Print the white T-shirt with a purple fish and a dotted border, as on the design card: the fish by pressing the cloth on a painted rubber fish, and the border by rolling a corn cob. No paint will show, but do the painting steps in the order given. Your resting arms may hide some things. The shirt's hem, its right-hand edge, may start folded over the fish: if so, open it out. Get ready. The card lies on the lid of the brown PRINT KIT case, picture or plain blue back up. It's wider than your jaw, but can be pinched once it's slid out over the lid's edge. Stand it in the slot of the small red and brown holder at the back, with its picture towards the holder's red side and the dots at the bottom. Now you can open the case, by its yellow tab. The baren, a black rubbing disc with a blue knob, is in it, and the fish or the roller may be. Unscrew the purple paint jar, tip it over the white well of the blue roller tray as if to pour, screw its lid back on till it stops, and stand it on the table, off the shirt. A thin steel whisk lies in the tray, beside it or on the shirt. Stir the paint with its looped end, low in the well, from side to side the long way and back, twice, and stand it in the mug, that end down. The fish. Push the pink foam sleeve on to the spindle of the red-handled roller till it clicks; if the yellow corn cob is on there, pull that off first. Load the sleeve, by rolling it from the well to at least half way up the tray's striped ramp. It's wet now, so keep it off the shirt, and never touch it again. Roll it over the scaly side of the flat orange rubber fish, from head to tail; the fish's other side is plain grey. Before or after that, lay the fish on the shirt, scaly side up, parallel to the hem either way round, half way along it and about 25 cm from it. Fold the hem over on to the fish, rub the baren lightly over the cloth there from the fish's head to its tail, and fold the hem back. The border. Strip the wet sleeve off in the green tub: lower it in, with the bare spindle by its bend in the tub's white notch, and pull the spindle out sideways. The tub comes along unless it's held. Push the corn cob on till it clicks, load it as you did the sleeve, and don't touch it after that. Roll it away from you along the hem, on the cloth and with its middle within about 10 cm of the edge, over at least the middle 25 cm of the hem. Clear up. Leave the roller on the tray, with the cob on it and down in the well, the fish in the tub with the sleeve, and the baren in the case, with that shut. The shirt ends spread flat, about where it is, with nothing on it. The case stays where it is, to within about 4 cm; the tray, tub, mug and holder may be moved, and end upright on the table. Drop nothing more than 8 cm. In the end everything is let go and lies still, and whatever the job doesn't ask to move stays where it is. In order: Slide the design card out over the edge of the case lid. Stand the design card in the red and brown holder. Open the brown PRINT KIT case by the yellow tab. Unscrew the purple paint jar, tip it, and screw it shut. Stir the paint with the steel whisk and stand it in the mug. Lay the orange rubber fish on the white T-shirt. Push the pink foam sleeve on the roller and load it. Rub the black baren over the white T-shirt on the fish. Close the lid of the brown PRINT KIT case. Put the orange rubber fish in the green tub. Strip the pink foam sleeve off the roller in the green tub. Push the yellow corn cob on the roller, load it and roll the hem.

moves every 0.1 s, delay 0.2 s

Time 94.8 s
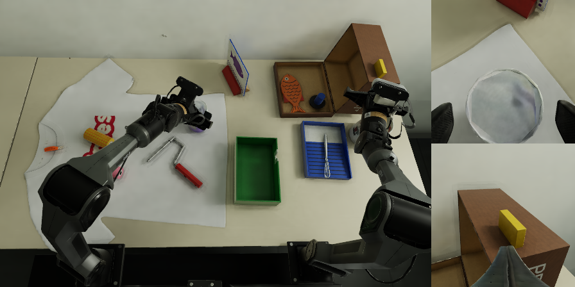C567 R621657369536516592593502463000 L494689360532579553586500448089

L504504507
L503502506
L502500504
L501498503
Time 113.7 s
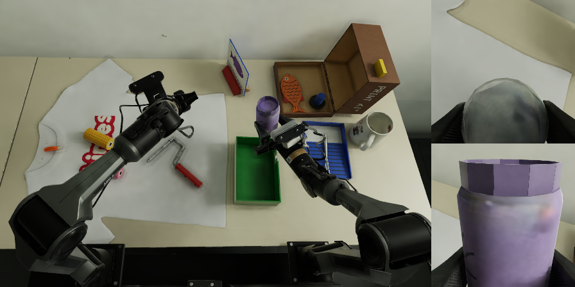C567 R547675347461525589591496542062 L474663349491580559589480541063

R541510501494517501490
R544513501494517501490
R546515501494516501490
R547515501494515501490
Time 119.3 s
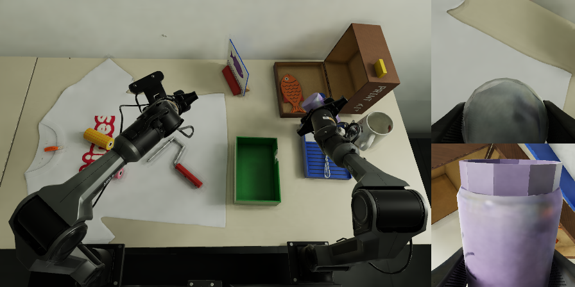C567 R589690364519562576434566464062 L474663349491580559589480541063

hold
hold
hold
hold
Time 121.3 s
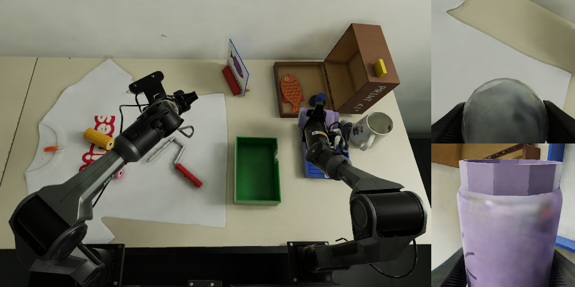C567 R586693357520556580508581441062 L474663349491580559589480541063

R504497492500486476490
R505497493500487476490
R507498493500487477490
R509498493500488476490
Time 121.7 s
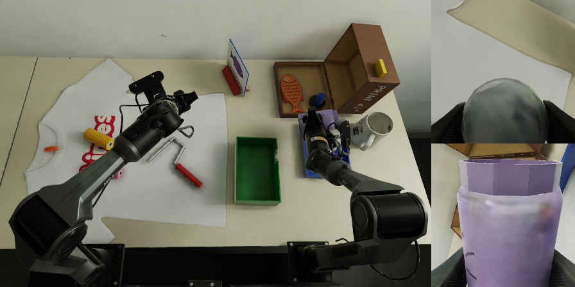C567 R586694354520554582536574443062 L474663349491580559589480541063

R511498493500488476490
R511499494500488476490
R512499494500488476490
R512500494500488476490
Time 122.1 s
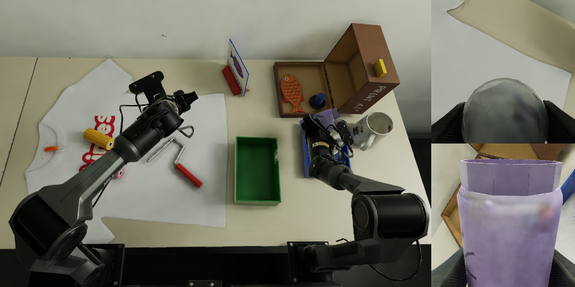C567 R589694352520551584560561448062 L474663349491580559589480541063

R513500494499489476490
R513500495499489476490
R513499495499489476490
R514498495499489476490
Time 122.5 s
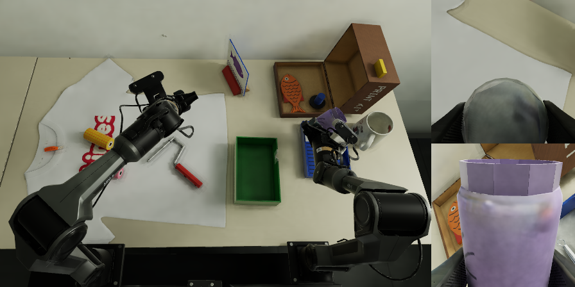C567 R593695351521547586579543456062 L474663349491580559589480541063

R514497495499489476490
R514496496499489476490
R514496497499490477490
R513495497499490477490
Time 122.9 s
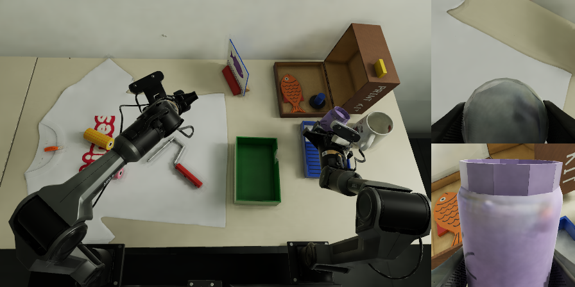C567 R598694350522544587593518468062 L474663349491580559589480541063

R494492497501488484490
R474489498504486491490
R460486498505485496490
R455479500507484497490
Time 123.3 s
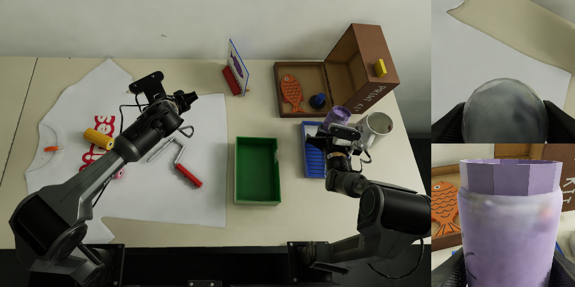C567 R598694349518543589598503478062 L474663349491580559589480541063

R455474500508484498490
R457473499508485499490
R458474498507485500490
R458475496506485500490
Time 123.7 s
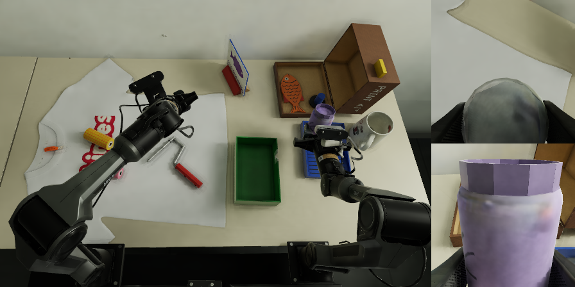C567 R583688349503537593600500497062 L474663349491580559589480541063

R457476496505485500490
R469482496504490500490
R467485497504490500490
R463485499505489501490
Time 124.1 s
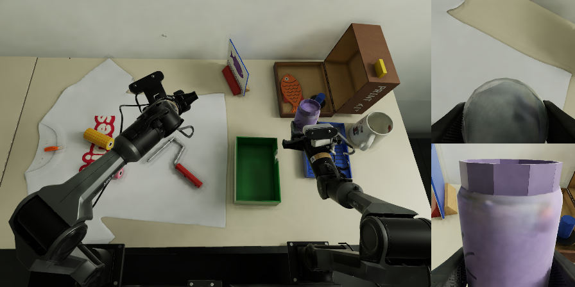C567 R570682348487534593599499514062 L474663349491580559589480541063

R459483499506488501490
R456483500507485501490
R454483500508483500490
R458484500508484501490
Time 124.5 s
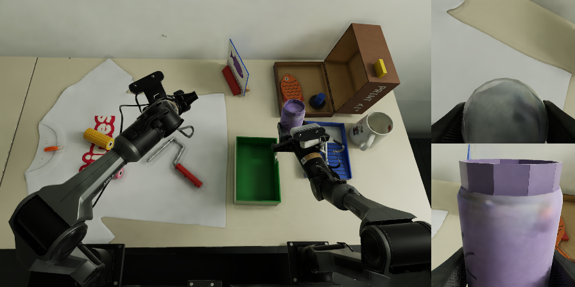C567 R559680347476533591597498526062 L474663349491580559589480541063

R456486501508484502490
R454489501507484502490
R451490500507484502490
R466490500506489502490
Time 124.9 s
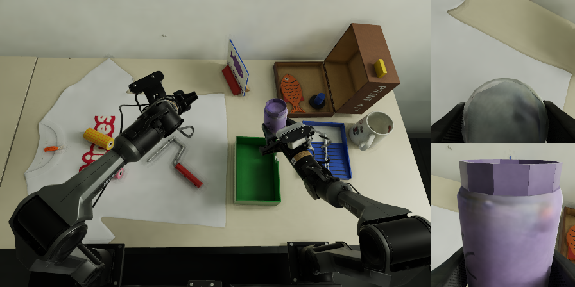C567 R546678346460529587590495543062 L474663349491580559589480541063

R466491500506488502490
R462492500506487502490
R457492500507485502490
R452492499507483502490
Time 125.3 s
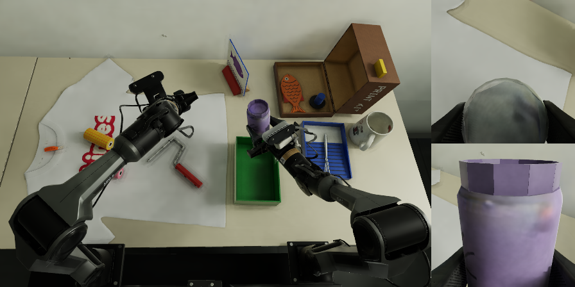C567 R534678346449527581583493555062 L474663349491580559589480541063

R452493498507482502490
R457494498506485503490
R457497497506486503490
R456499497505487503490
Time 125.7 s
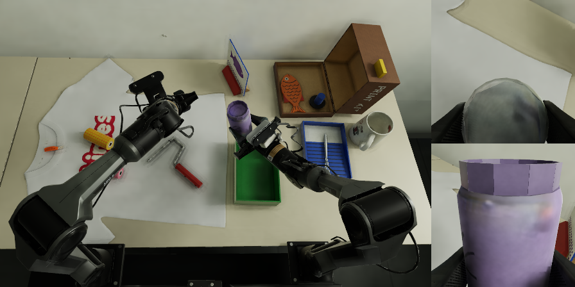C567 R518679345433524570570489571062 L474663349491580559589480541063

R453501498505487503490
R465498498505491503490
R464500498505490503490
R462502500506488503490
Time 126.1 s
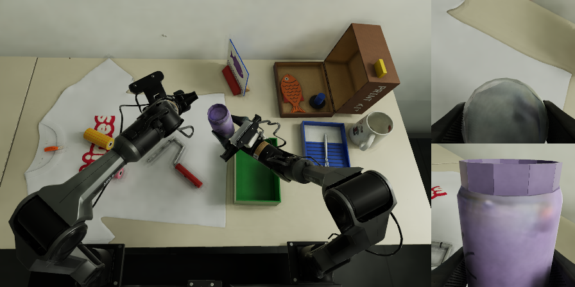C567 R507682344425523562561488578062 L474663349491580559589480541063

R457505501506486503490
R456504503505490504490
R459502505504494504490
R465499507503498504490
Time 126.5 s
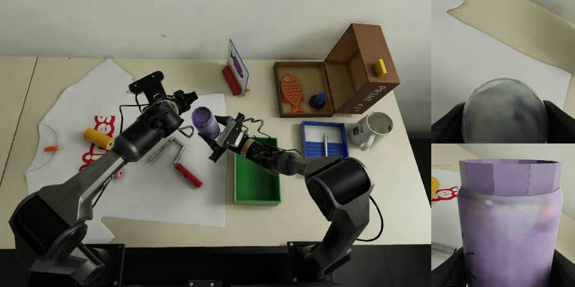C567 R495687345418522553551485585062 L474663349491580559589480541063

R473497509502501504490
R480497509501502504490
R484496508501502504490
R486496507501502503490
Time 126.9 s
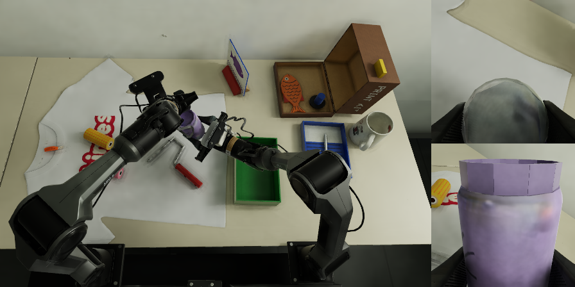C567 R485689346416520551548484586062 L474663349491580559589480541063

R488494506501502503490
R489494506501501503490
R489493505501501504490
R490494505501501504490
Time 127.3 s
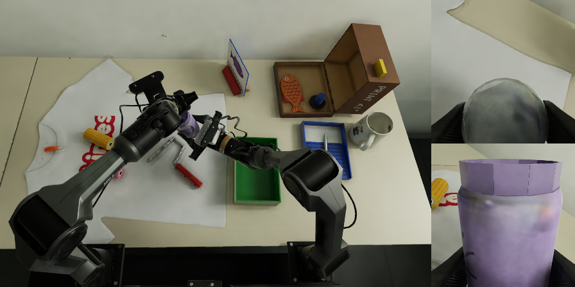C567 R482691348417521551548483586062 L474663349491580559589480541063

R489493504501501504490
R492493503501502504490
R495491503501502504490
R497491502501502504490
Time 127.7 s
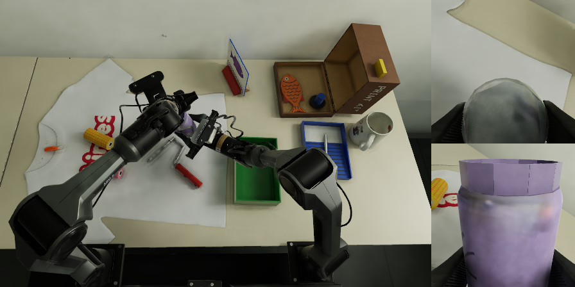C567 R479692349416521551548484586062 L474663349491580559589480541063

R497490502501501504490
R497490502501501503490
R497490502501501503490
R498491501501501503490
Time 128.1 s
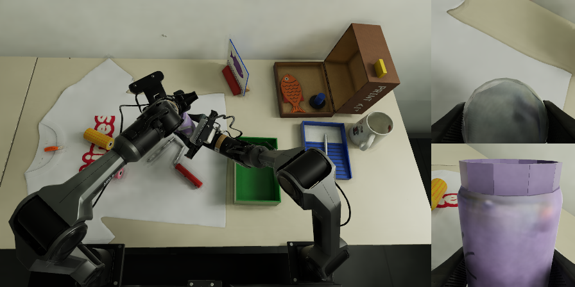C567 R479692349417520551549484586062 L474663349491580559589480541063

R499493500
R499494500
R499495500
R499496500
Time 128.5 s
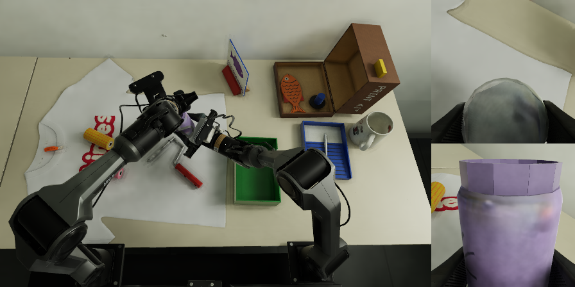C567 R479691350417519552550485585062 L474663349491580559589480541063

R500497500
R500497500
R500498500
hold
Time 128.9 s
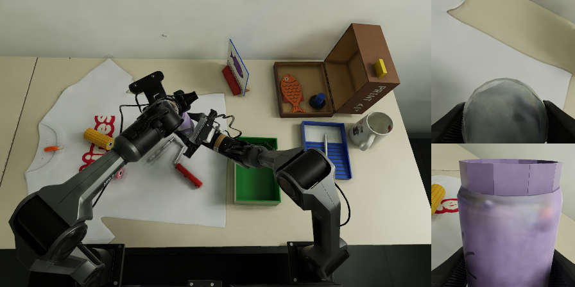C567 R478690350417518552550485585062 L474663349491580559589480541063

hold
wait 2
L502510500
L504519501
L504520501
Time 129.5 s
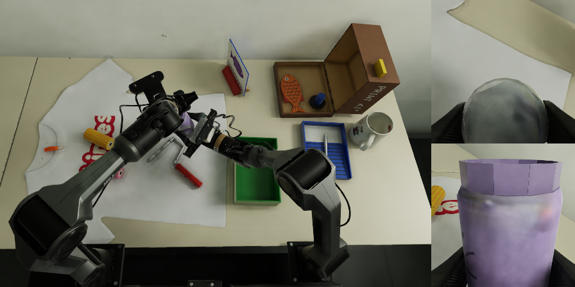C567 R478690350417518552550484585062 L474663350491580560589480541063

L505521500
L505519500
L505515499
L504514499
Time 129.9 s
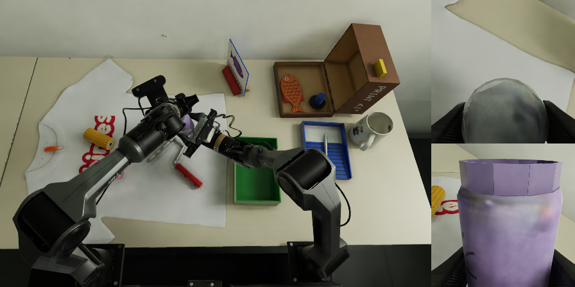C567 R478690350417518552550484585062 L475669350490580560589480542063

L504512499
L504512499
L503511498
L502514497
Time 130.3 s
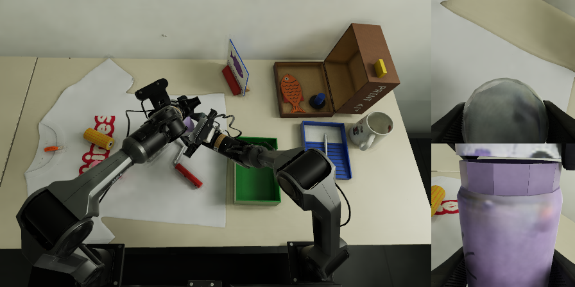C567 R478690350417518552550484585062 L476671351491579561589479541063

L503516498
R500498500 L503517498
R499497499 L502516498
R498498498 L500512498
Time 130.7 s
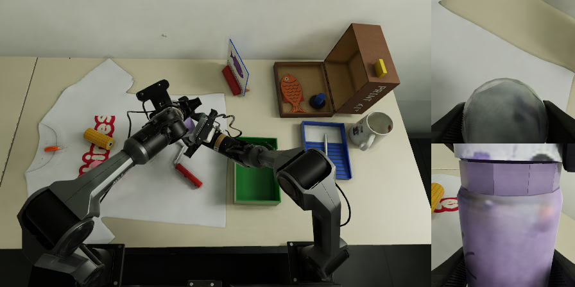C567 R479690350417519553550485585062 L477673351491579561589478541063

L499506499
L498504499
L498504499
L498504499
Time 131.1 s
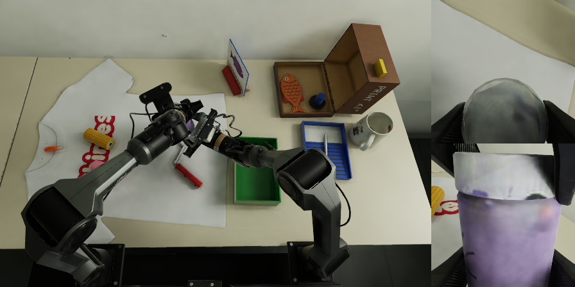C567 R479690350417518552550485585062 L478675350491579560589479541063

L499504499
L499504499
L499503499
L499502499
L499502499
L500502499
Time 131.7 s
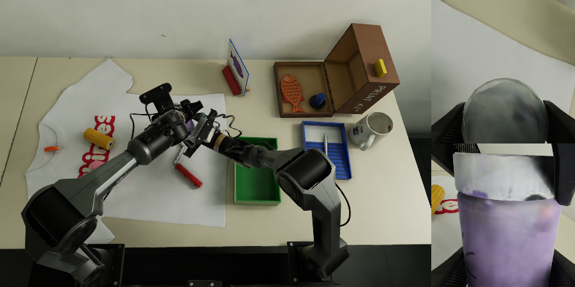C567 R478690350417519552550485585062 L477675350491579560589480541063

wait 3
L499501500500502500490
L500501500500505500490
L501500500502509501490
R500497501 L501498500503512501490
R499496501 L501498500503513500490
R499496501 L501498500503514500490
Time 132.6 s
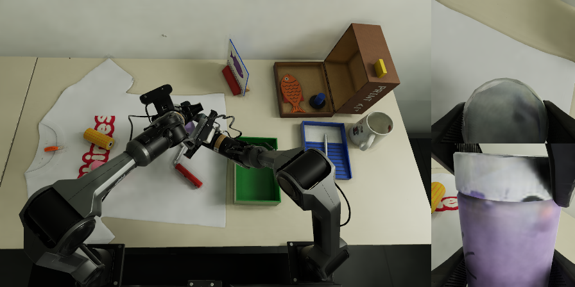C567 R479691349417520552550485585062 L478676350495579561592480534063

R500496501 L501498500504514500490
R500496501 L501498500504514500490
R499496501 L502498500504514500490
R499497501 L502497500503514500490
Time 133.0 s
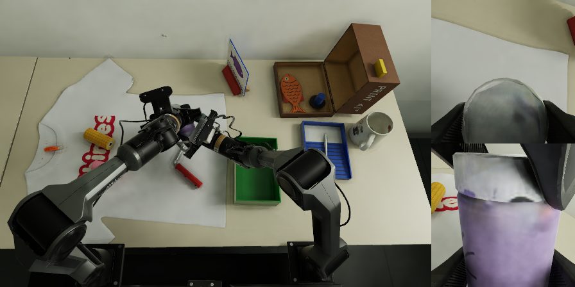C567 R479691349417519552550485585062 L478676350505576565597480516063

R500497501 L502498500503514500490
R499497501 L501498500503514500490
R499497500 L501498500504514500490
R499497500 L501498500503513500490
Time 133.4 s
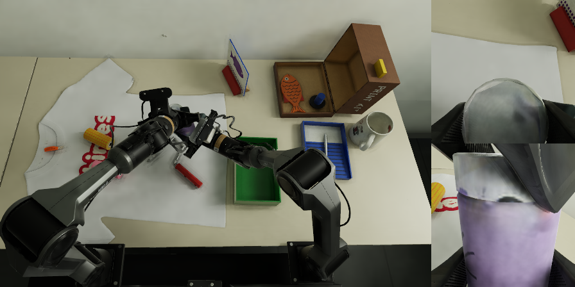C567 R479691350417519552550485585062 L479676350514574566598481501063

R499498500 L501497500504516500490
R499498500 L501497500505518500490
L501497500506521501490
L501497500506523502490
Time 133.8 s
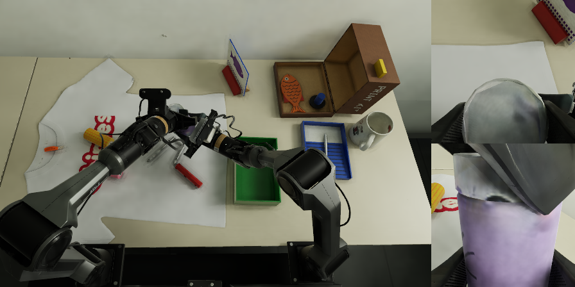C567 R479691350417519552550485585062 L479676350525571566597481483063

L501497499506524502490
L501498499506525502490
L502498498507526501490
L503498497506526501490
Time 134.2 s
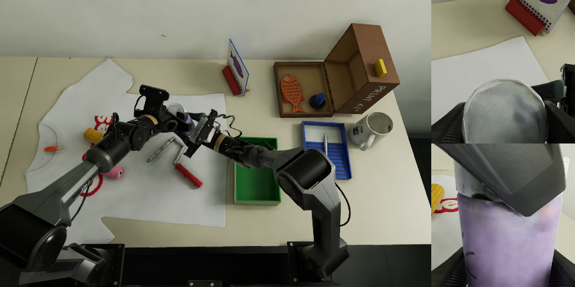C567 R479690350417519552550485585062 L479675350540568561590485458063

L503498497506526501490
R501503500 L504499497505525501490
R502503500 L505498499506526501490
R502503501 L504498500507526500490
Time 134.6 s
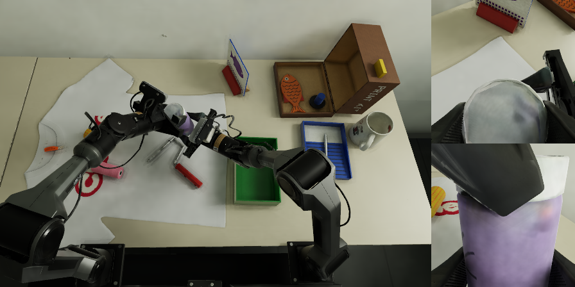C567 R478690349416518552550484585062 L479674349555565553575490435063

R502503501 L504498500507526501490
R502502501 L504497500507526501490
R502502500 L504496500507525501490
R501502500 L503496499508526501490
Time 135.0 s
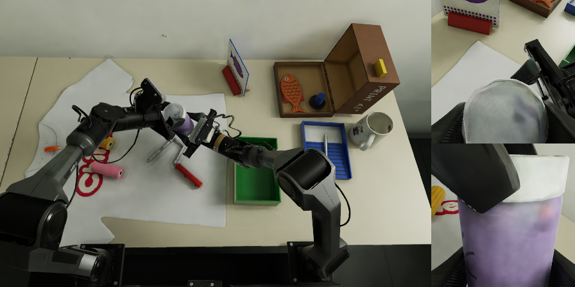C567 R478690350417518552550484585062 L480674349567563540554495416063

L503495499507522501490
L502495499507519501490
L502495499505513501490
L502495499505509501490
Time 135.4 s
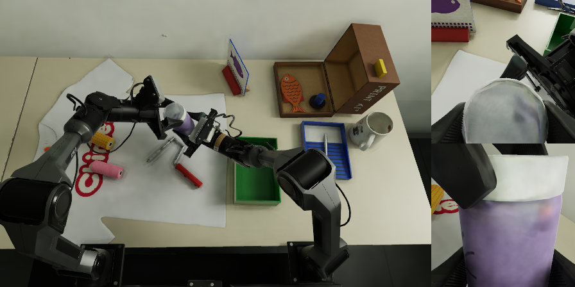C567 R479690350417518553550484585062 L480674348574561527536498407063

R499501498 L502496498505508501490
R499502498 L502495497505508501490
R499501498 L502495497506508501490
R499501498 L502495497506507501490
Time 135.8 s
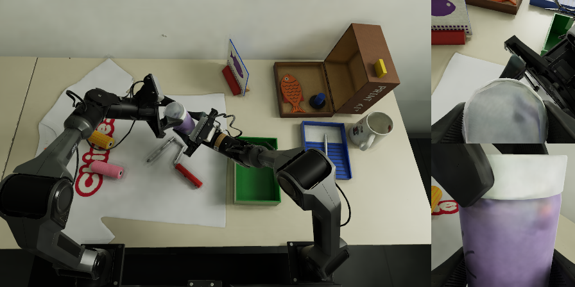C567 R479690350417518553551485585062 L480674349575561526534497406063

R499501498 L502496497506507502490
R499502498 L502496497506507502490
R499502498 L501497497505506502490
R499503498 L501498498505506502490
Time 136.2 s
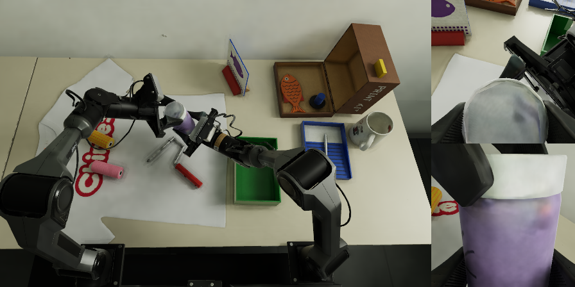C567 R479689351417517553551485584062 L480674349576560525533498406063

R500505498 L500499499504504502490
R500505498 L500501499
R500506499
R501506499
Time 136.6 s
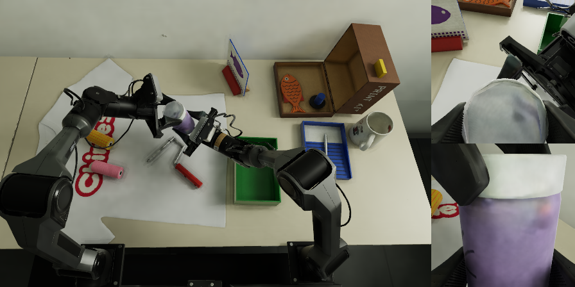C567 R479688350417516553551483585062 L480673348576560523528502404062

R501505499
R501505499498500499528
R501505500498500499528
R502506501498501499520 L500499502497496498490
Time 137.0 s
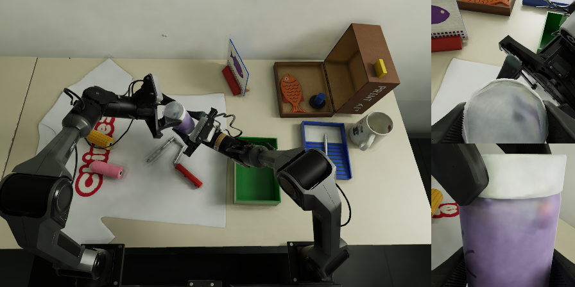C567 R478687349415515551549484586078 L480675347575563521522507403062

R506514505497503497500 L502489508494490494490
R506515506497503497500 L502486509495490493490
R506514505497503497500 L502487507496492494490
R505513504498503497500 L501489505497494495490
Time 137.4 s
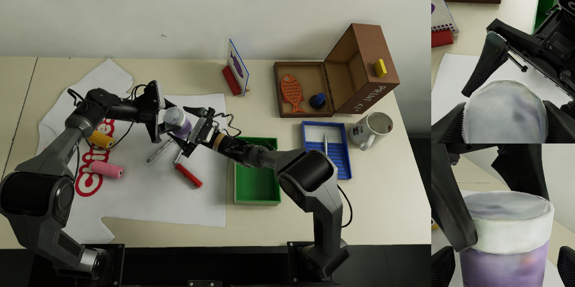C567 R477686348415514550548483586089 L480677347574564521522506403062

R516507496498502498500 L500492504499496497490
R527501487 L500494502
R537497482499501499500 L499496501
R539489481501501499500 L499498500
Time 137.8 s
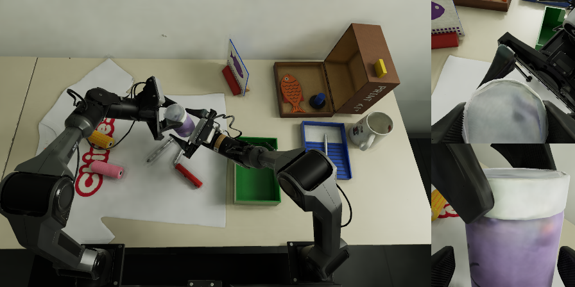C567 R481690347417519552550486585089 L481675348575562523527502404062

R532487483
R534490488500504495500 L487498502
R538493493498508491500 L475495504
R531496496497508491500 L475495503
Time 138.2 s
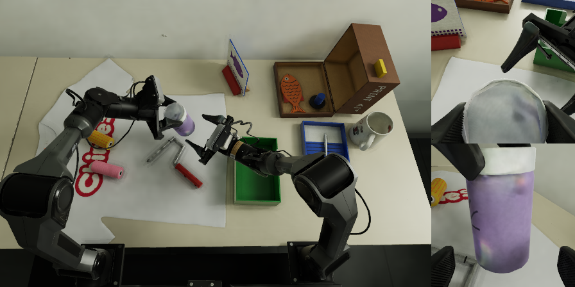C567 R493688343419521555553486584089 L480674348575561524528503404062

R534499499496510490500 L477498508499498501490
R539501501495512490500 L479501513498495502490
R539501501495511490500 L483503513498495502490
R541501501495512491500 L486508518496491502490
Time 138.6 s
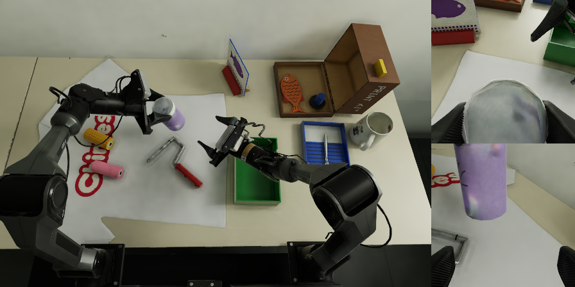C567 R504687342428533561559483579089 L471671352574560528533504406062

R543501501494513491500 L489513523495487503490
R543501501494513492500 L491514526495485503490
R545501501493514491500 L490515532496482503490
R546501501491515490500 L491515537496481503490
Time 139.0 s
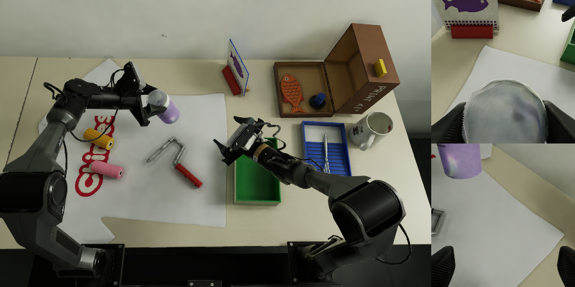C567 R517687343441544568568481571089 L467671359570562536545501411062

R535501500493512492500 L495513529496485503490
R536501500492513493500 L494513529496485503490
R539500500492514493500 L493514532496483504490
R535499501493512494500 L494513528497486504490
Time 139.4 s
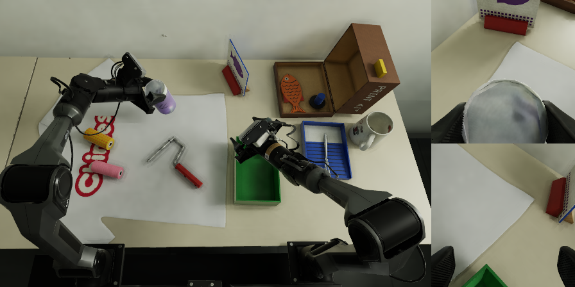C567 R530688344456555571575480562089 L465674369561564546561498421062

R536498502492513495500 L492513531498484504490
R539496503492514495500 L491512534498482504490
R534495503493512496500 L493511530498484504490
R536495502492513496500 L492510533498483504490
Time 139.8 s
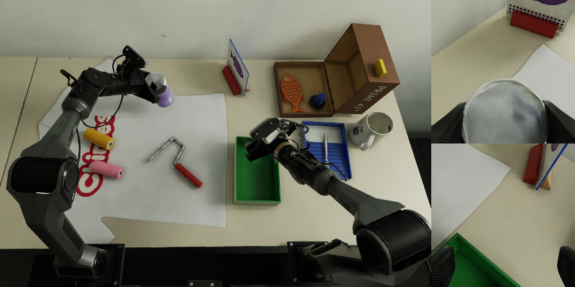C567 R542690344471565570583480552089 L463676379551568553574496433062

R539496502491515496500 L490511536498481504490
R532495502493513497500 L491508531499484504490
R535496502491514497500 L490508534499482505490
R539497502489515497500 L489508539499480505490
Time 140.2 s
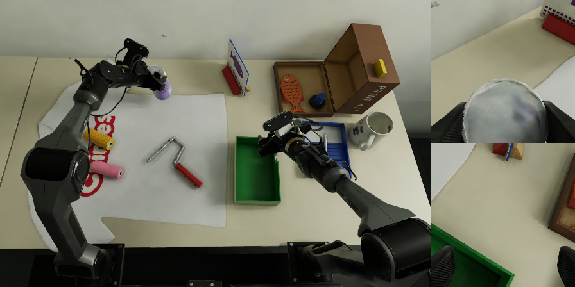C567 R554690344485574566590482541089 L461680389539571558586494450062

R530496502492511498500 L492506531500484504490
R529499501490512500500 L491507529500484505490
R532502501487513500500 L491508531500482505490
R539504501484516501500 L493516530500485505490
